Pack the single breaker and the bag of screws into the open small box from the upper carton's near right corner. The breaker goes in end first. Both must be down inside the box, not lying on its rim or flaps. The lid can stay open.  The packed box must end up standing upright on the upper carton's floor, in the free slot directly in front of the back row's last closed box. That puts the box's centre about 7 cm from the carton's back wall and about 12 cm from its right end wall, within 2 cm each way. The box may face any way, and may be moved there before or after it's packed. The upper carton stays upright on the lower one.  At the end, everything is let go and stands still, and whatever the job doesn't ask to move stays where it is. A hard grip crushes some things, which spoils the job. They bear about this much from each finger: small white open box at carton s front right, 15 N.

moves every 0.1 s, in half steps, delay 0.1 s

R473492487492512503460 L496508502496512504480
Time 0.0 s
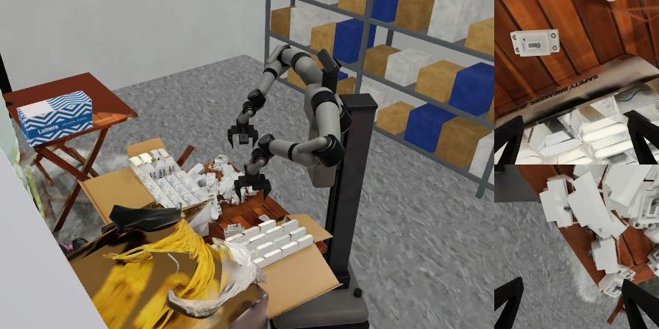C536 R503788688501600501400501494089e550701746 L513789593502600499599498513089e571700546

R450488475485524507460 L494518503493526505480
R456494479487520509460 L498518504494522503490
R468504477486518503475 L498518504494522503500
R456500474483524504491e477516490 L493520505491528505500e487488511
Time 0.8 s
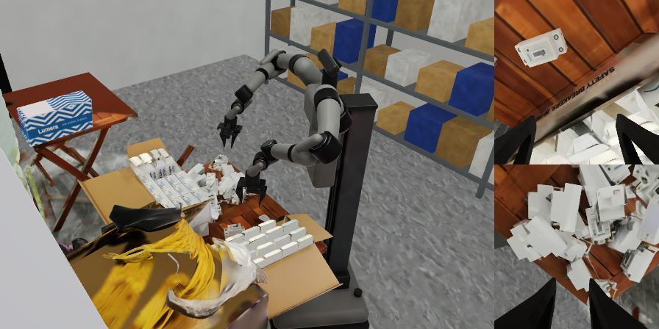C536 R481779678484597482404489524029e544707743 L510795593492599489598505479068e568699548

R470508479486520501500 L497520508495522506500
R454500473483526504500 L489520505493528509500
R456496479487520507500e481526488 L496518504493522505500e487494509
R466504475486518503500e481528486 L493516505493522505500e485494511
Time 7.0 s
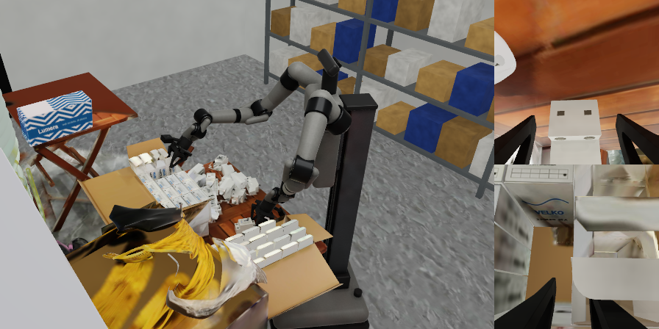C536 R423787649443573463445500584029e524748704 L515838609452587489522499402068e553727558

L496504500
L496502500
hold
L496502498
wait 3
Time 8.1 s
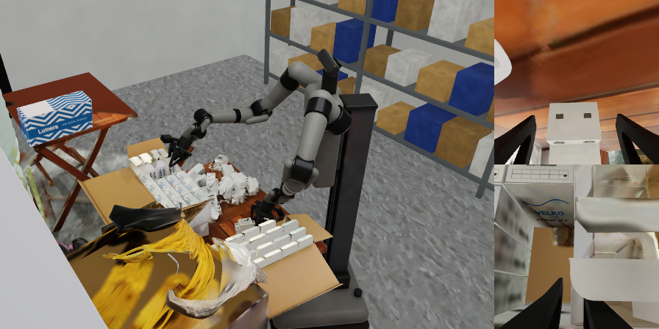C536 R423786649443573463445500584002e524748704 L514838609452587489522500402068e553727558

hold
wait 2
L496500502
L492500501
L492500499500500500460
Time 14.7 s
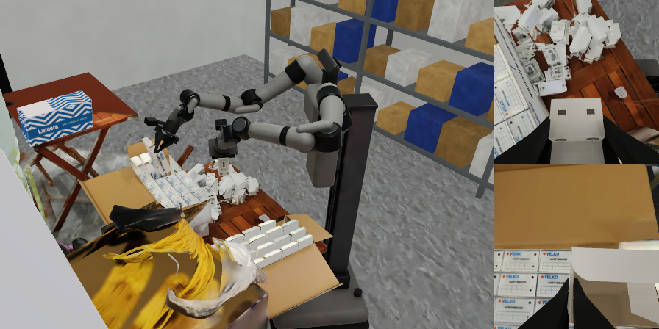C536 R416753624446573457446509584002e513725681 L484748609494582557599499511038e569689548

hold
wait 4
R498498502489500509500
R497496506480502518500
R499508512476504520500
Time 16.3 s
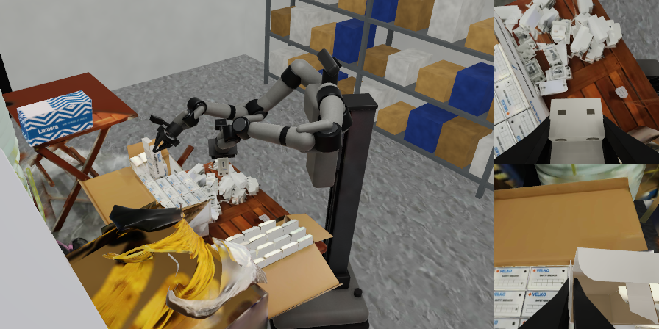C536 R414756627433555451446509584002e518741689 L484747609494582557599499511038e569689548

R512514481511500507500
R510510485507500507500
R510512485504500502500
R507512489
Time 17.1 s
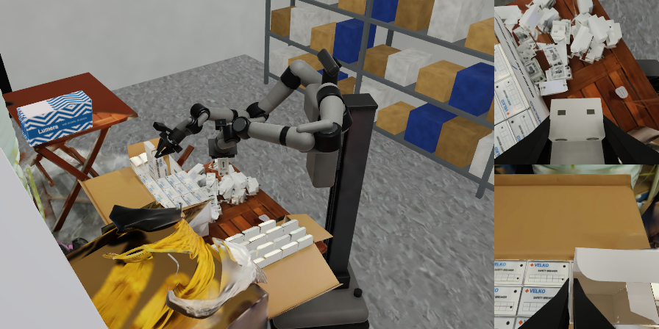C536 R416760624430556455446500584002e519744687 L484747609494582557599499511038e569689548

R505512494
R504508496
R504506496
R503504494
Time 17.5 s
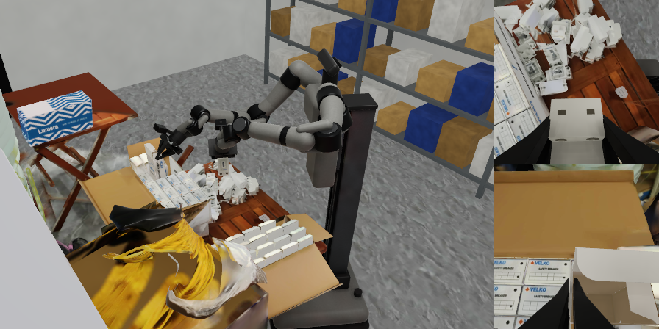C536 R416761624431556455446501584002e520745687 L484747609494582557599499511038e569689548

R502502496
R503502494
R502504496
hold
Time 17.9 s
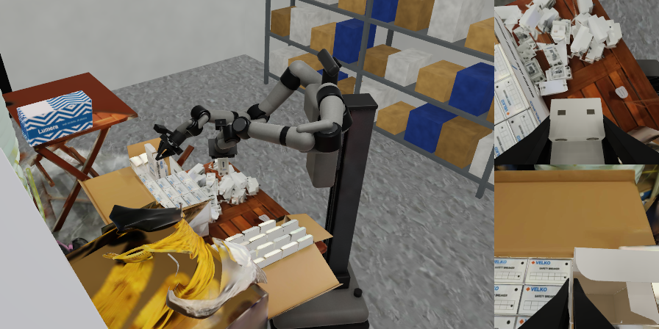C536 R416762624431556454446501584002e520746687 L484747609494582557599499511038e569689548

hold
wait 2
R504526498506500505500
R507552495509500507500
R509548495508500503500
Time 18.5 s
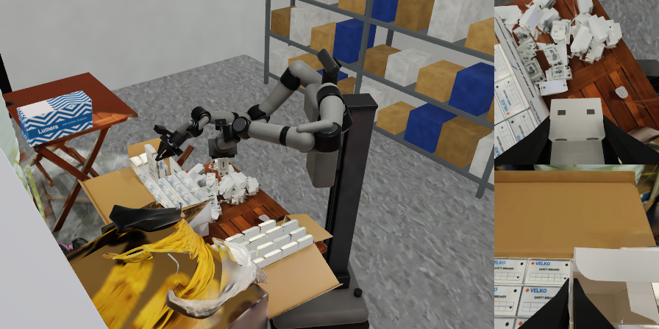C536 R417765621430555454444498583002e520747686 L484747609494582557599499511038e569689548

R501544508
R495540512
R497542510
R501536506e511518495
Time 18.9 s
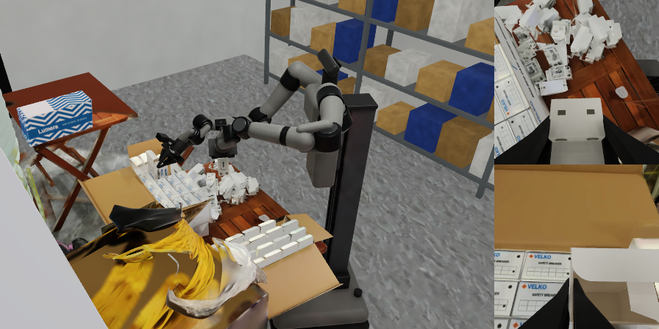C536 R417772622429555456445497584002e522749686 L484747609494582557599499511038e569689548

R502526504e509516493
R502522500
R500520498
R500516498
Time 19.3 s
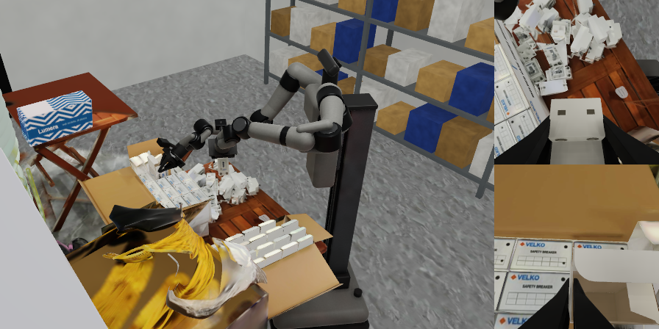C536 R417776623429556457446496584002e523752685 L484747609494582557599499511038e569689548

R502518500
R500516500
R500514498
R500514498
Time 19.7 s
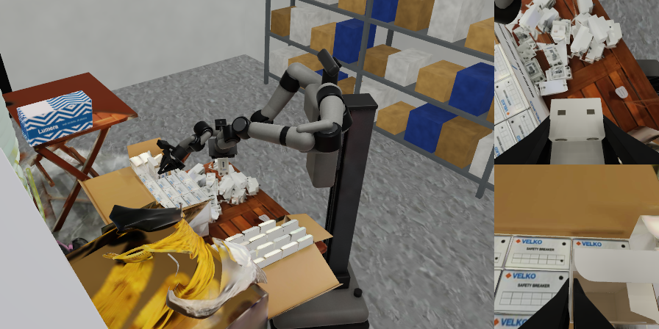C536 R417779623429556457446496584002e524752685 L484747609494582557599499511038e569689548

R500512498
R502510498
R502506498
R502504498
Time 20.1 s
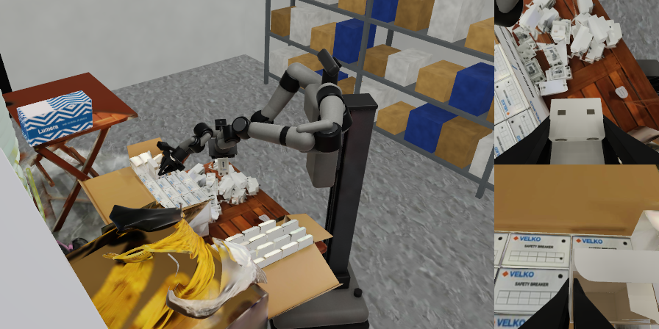C536 R417780623429556457446497584002e524752685 L484747609494582557599500511038e569689548

hold
hold
R500502498500500500513 L473504489510492503490
R500502500500500500513 L444508478518482506490
R500502500500500500509 L452512479516484504490
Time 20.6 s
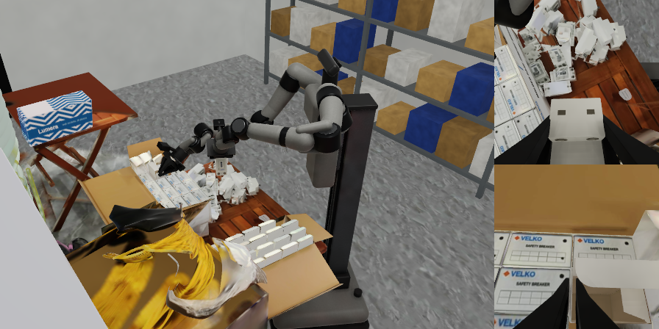C536 R417780623429556457446496584013e524752685 L478747606487579560598502518038e568690548

L457514486516486504490
L443508484519482506490
L451506483516484506490
R507502489 L455514483516486504490
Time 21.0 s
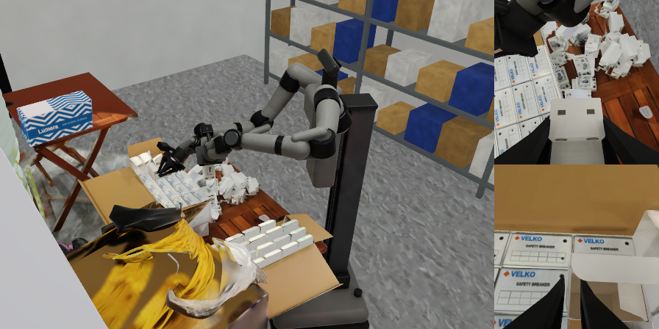C536 R417780623429556457446496584014e524753685 L468749601477572565595503530038e565695548

R516502478498500498500 L445512484519484506490
R514500479 L451508483516484506490
R514496479498502496500 L455512485518486504490
R517494476496502496500 L443508482521482506490
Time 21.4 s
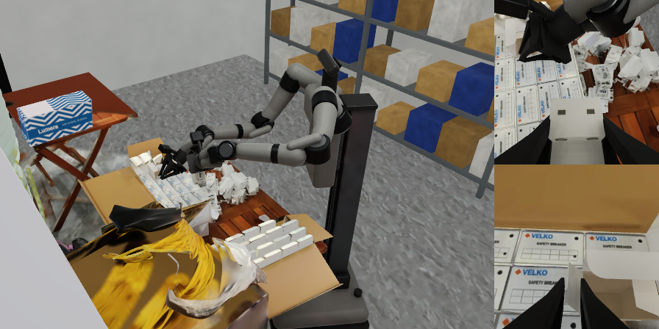C536 R419782620430557457446497584014e525754683 L458750598468563571592502539038e561701548

R515494473e510512477 L451508483516484506490
R517484496e513516493 L455514485516486504490
R520474516 L443508484519484506490
R514474520 L451506483516486506490
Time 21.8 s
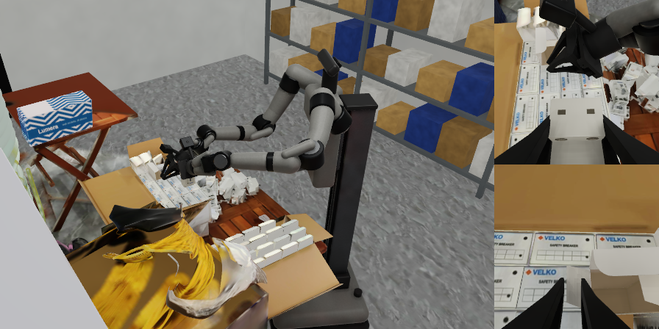C536 R423778618430556455446500584015e526756682 L446751593456553572586501551038e557706549

R494494536 L482508498508494503490
R483506547 L497502508
R472508559500502500500 L500498504
R466510559 L502496504
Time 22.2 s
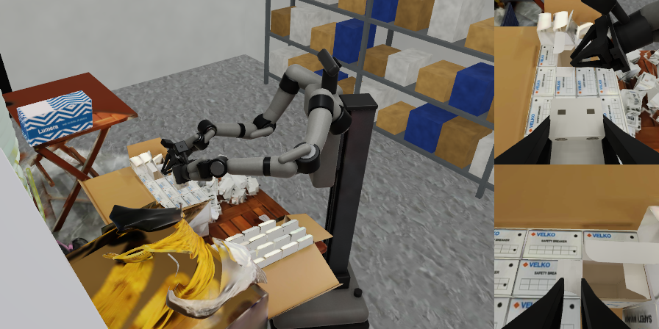C536 R421779626431557456446500584015e526756685 L444753592453551572584500554038e555709550

R459500524 L502498504
R456494496 L502498504
R460484476 L502498504
R467476471497498506500
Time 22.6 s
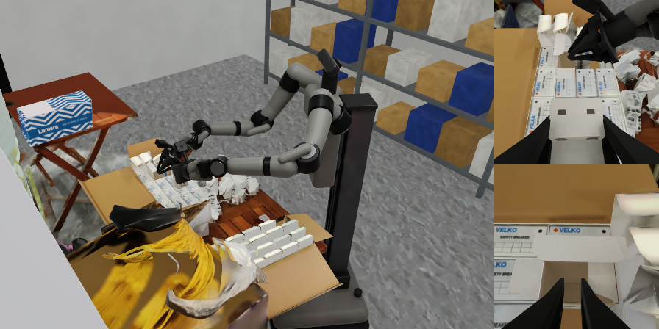C536 R413782628431558456446500584015e523752685 L444752592453550573584500554038e555709550

R470478481
R483488490
R485488490
R483486490
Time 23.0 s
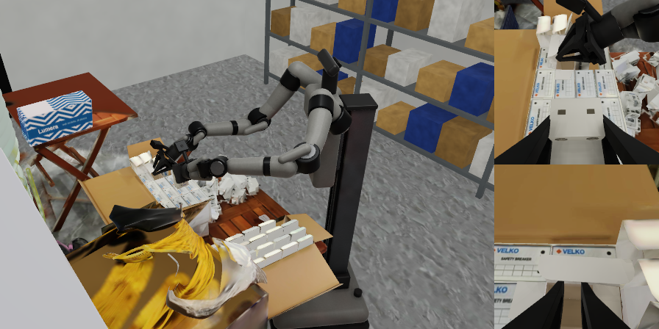C536 R410781626430557456446500584015e521747681 L444752593453550573584500554038e555709550

R483486490
R485484490
R487486491
R487486493
